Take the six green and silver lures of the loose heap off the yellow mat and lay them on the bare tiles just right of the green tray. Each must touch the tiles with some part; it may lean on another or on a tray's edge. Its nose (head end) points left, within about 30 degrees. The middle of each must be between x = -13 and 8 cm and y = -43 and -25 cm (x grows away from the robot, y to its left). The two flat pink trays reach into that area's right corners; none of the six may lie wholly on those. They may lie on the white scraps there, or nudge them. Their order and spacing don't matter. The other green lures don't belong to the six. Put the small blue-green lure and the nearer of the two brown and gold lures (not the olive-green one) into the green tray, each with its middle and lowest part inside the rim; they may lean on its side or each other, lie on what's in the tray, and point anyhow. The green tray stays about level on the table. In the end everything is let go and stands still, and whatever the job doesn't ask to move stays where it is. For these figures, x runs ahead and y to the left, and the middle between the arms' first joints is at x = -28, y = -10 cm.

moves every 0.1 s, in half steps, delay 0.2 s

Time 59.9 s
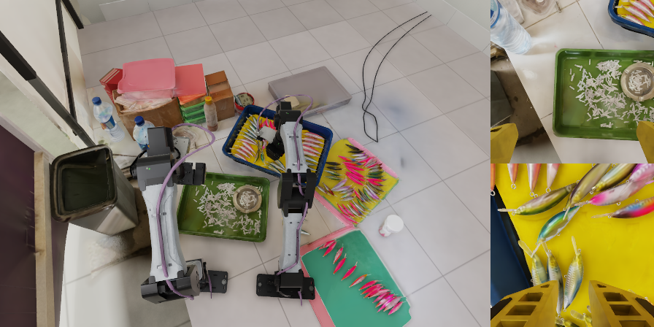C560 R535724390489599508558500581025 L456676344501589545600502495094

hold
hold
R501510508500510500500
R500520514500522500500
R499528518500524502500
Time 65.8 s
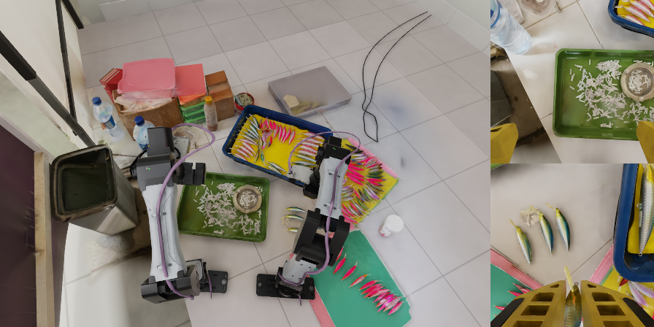C560 R562715344491600501537503593012 L456676344501589545600502495094

R528516454506478503500
R522528463506478503500
R520544467506474503500
R524562455504474503500
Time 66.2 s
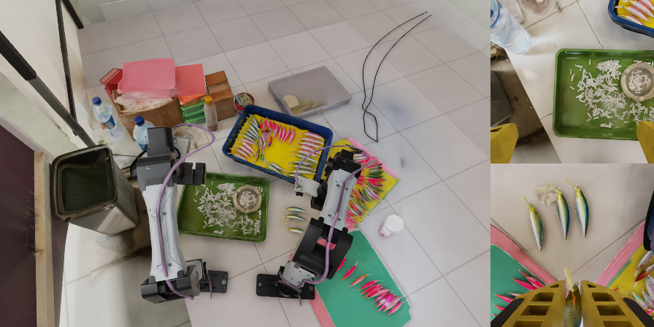C560 R567718334490599499530504595012 L456676344501589545600502495094

R524572467506478501500
R518578489508478499500
R513580504511480498500
R513558510511484498500
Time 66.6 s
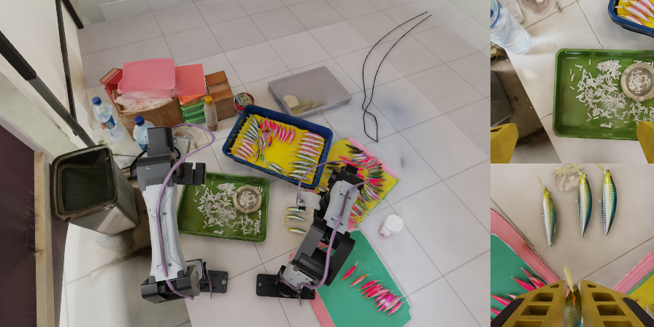C560 R569728326487599496522507597012 L456676344501589545600502495094

R510558512508488499500
R510556512506492501500
R505560505
R504550503
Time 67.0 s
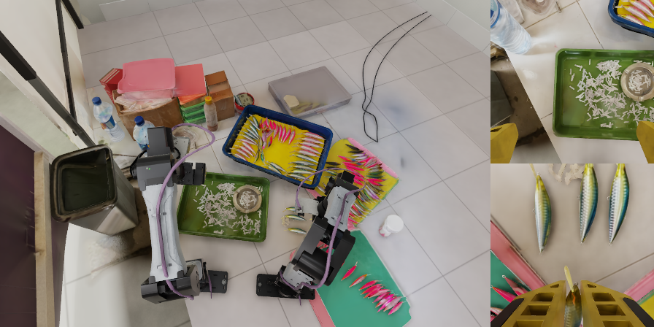C560 R570736326489599499515503599012 L456676344501589545600502495094

R504542503
R504536503
R502536500
R498536498
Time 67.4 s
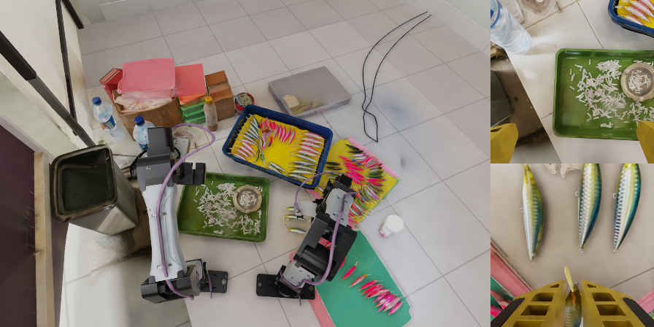C560 R570742327489599499514502599012 L456676344501589545600502495094

R498530498
R498530498
R498530498
R497530495
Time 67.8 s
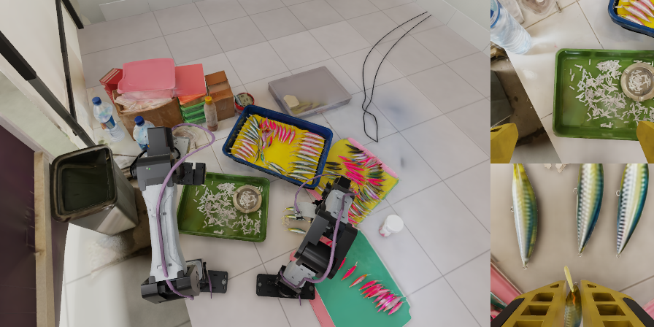C560 R571745327490599500514501599012 L456676344501589545600502495094

R497526493497498504514
R497520495497498504512
R497516495497498504507
R497516493
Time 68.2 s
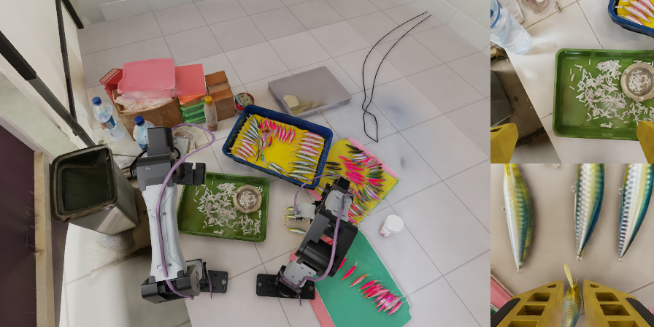C560 R571747327490599500514501599020 L456676344501589545600502495094

R497516491
R497516491
R495514493
R497508495
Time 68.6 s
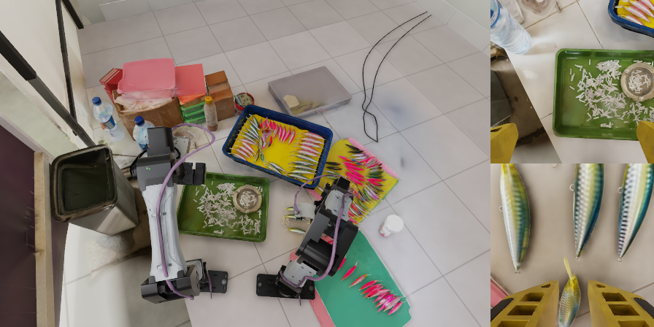C560 R571748327490599500514501599024 L456676344501589545600502495094

hold
hold
hold
hold
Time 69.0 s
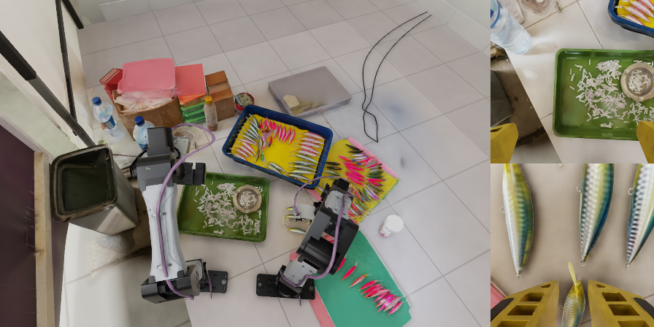C560 R571749327489599499513503599024 L456676344501589545600502495094

hold
hold
hold
R498466500
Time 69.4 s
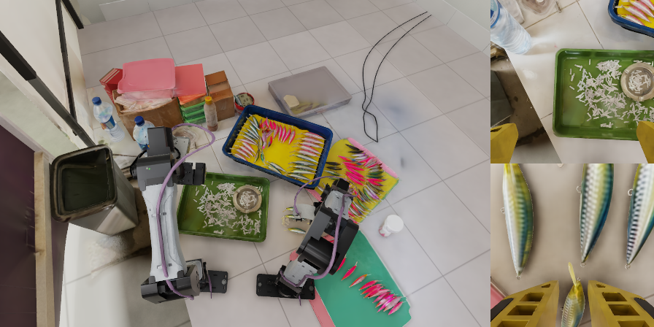C560 R570749327489599499513502599024 L456676344501589545600502495094

R498430502
R491390517500506500500
R485360532504512499500
R461364550502518500500
R438380559497522504500
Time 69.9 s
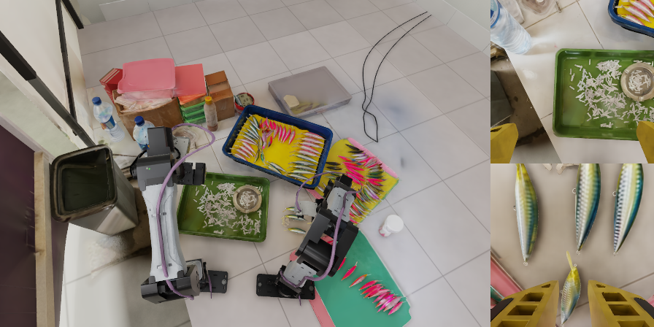C560 R571741329489599500514502599024 L456676344501589545600502495094

R430416559493524507500
R434444556493528507500
R441466551491528507500
R460478532491524505500
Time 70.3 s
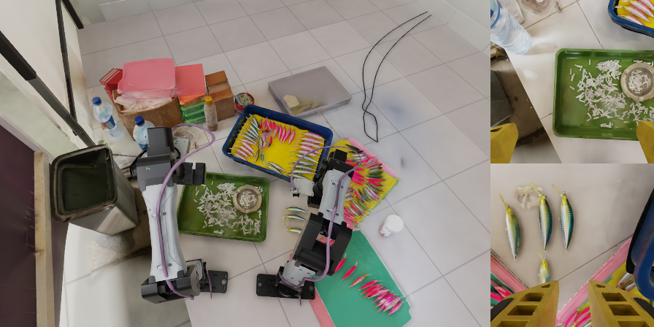C560 R564723342490599505519497598024 L456676344501589545600502495094

R461476542495522503500
R459478552498522502500
R448476569500522502500
R459482552500518500500
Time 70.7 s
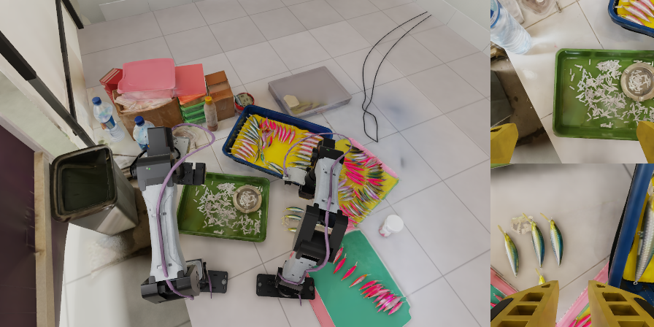C560 R558721349488599502527501596024 L456676344501589545600502495094

R461484550500520502500
R461486554500520502500
R450486571502520500500
R459490554502516500500
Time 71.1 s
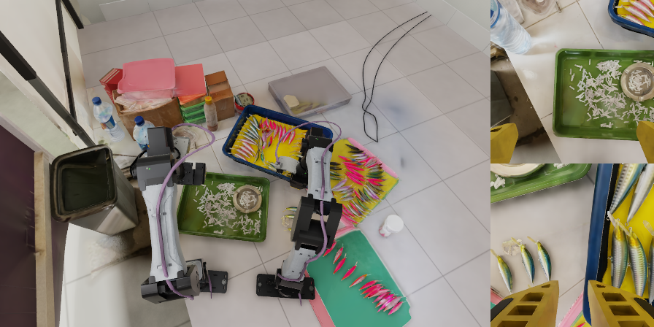C560 R551719358488599503533502594024 L456676344501589545600502495094

R459490552502518500500
R460490556500520500500
R451488575502520500500
R459492554502516500500
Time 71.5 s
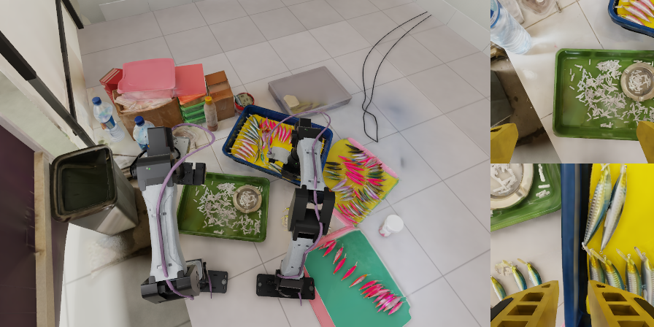C560 R545719367488599504539501592024 L456676344501589545600502495094

R460494548500516500500
R464492545500518500500
R462490559502518500500
R459494550502516500500
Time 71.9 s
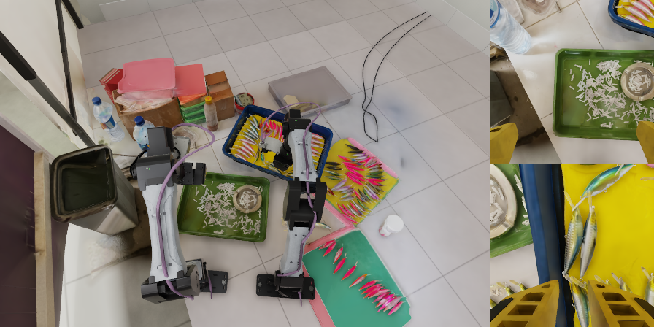C560 R539720377487599505544501590024 L456676344501589545600502495094

R471494530498512500500
R479502517498510500500
R486506512498508498500
R486510512500508498500
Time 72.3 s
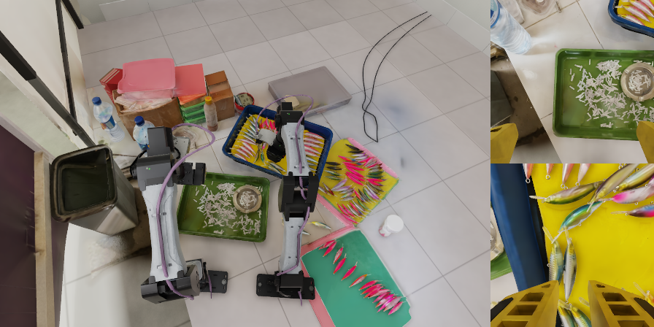C560 R534720385487599507549500587024 L456676344501589545600502495094

R485512516502506498500
R485510518502506498500
R487510520504504499500
R486512522505504497500
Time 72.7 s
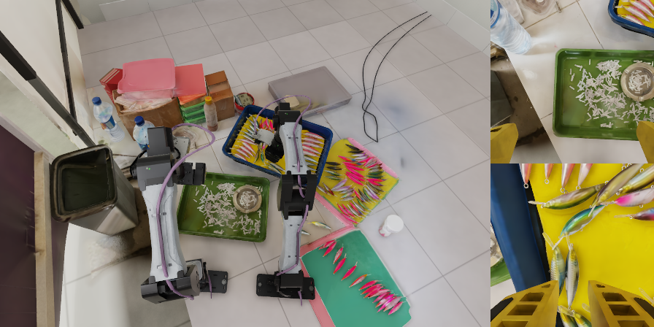C560 R533722385487599505551503586024 L456676344501589545600502495094

R486508524507504497500
R488502522507504497500
R491498521507504497500
R495496519507504497500
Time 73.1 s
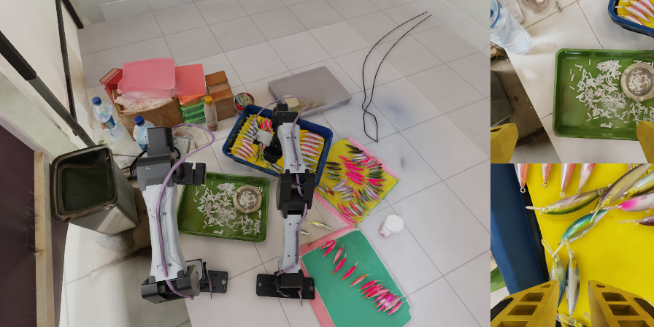C560 R531724386487599503551504586024 L456676344501589545600502495094

R495492517509504497500
R495492517509502497500
R495492515507502497500
R496494512507502497500
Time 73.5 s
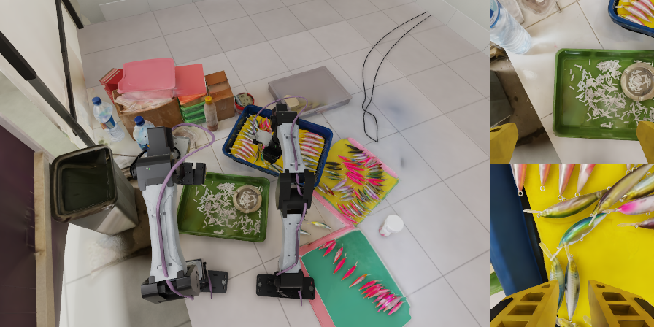C560 R531725387487599504552504585024 L456676344501589545600502495094

R498496510
R499500504
hold
hold
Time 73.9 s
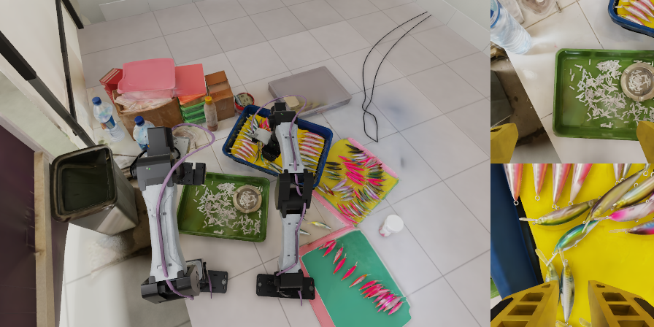C560 R530724388488599507553501585024 L456676344501589545600502495094

hold
hold
R496510499498498502500
R492518501
R491526505496498501500
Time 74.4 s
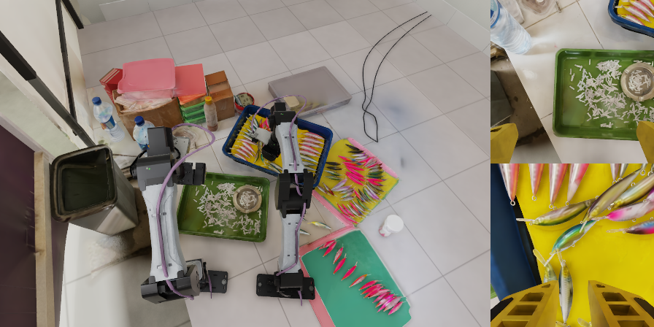C560 R530724389488599507553500585024 L456676344501589545600502495094

R489534504
R491536503
R495534503
R498526502
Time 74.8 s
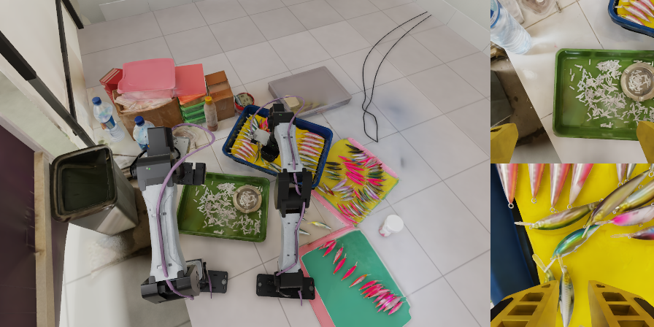C560 R529727389488599506552501585024 L456676344501589545600502495094

R497522504
R497522504
R498522502
R497520504
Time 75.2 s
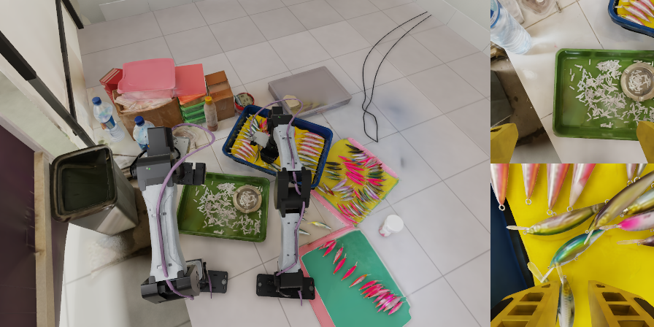C560 R529731389488599505552502585024 L456676344501589545600502495094

R497512504
R498508502
R498504502
hold
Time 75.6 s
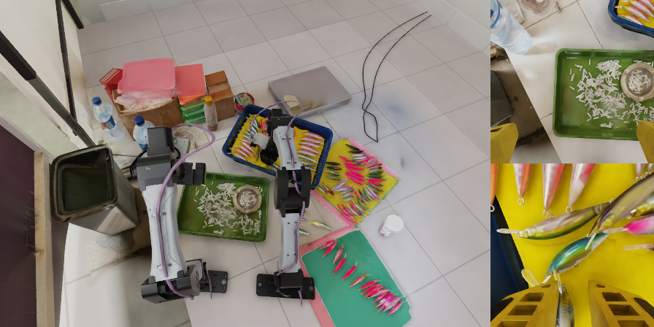C560 R529733389488599505552502585024 L456676344501589545600502495094

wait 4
R502502502
R507502505
R511502506
R515504507
R517504505
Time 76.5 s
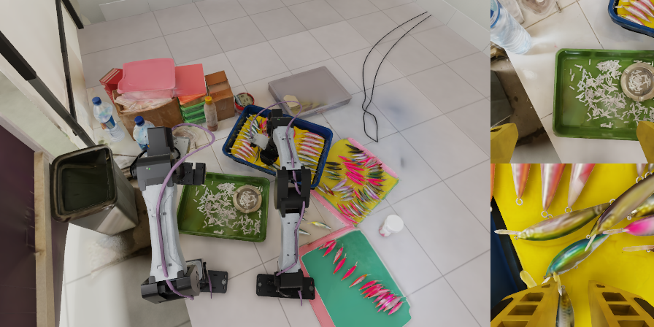C560 R529734389488599505552502585024 L456676344501589545600502495094

R522502504
R520502503500500502495
R514502502500498502495
R508502503500498502492
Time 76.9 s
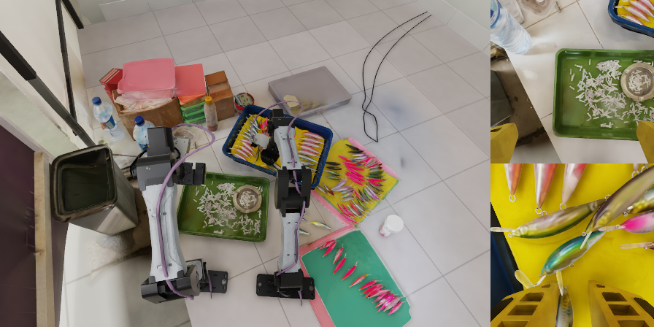C560 R531734389488599505553502585022 L456676344501589545600502495094

R504502503500496502492
R504502503500496502493
R504502503502496502495
R504500503500498502495
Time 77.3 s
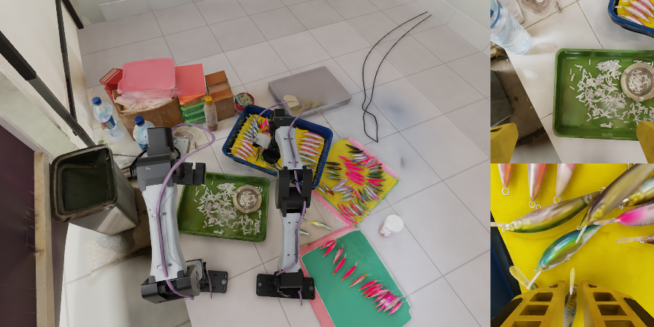C560 R531734390488599505553502585012 L456676344501589545600502495094

R504500501500500502495
R504500501500500502495
R502500498500500502495
R500500498500500500495
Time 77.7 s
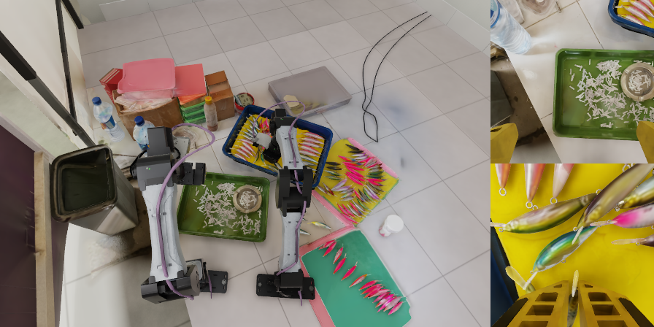C560 R532734390487599506552502585007 L456676344501589545600502495094

R500500498500500500506
hold
hold
hold
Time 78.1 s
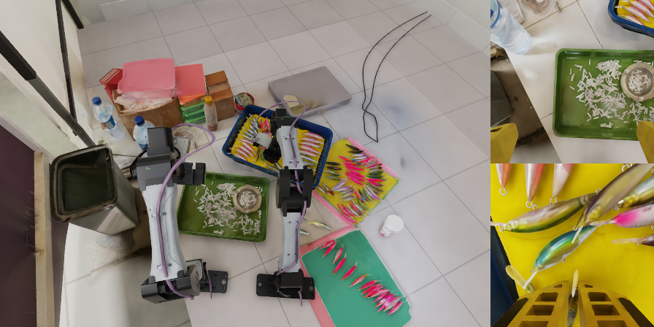C560 R532734390487599506552502585007 L456676344501589545600502495094

R500502498498500500518
R500502498498500500518
R502500498500500500512
R500502498
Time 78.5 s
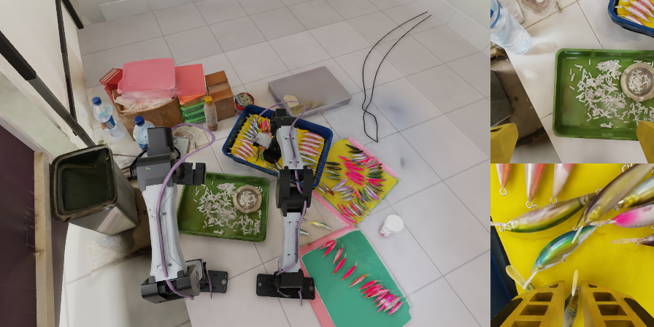C560 R532734390487599506552502585019 L456676344501589545600502495094

hold
hold
R505498497500504500500
R511498494500506500500
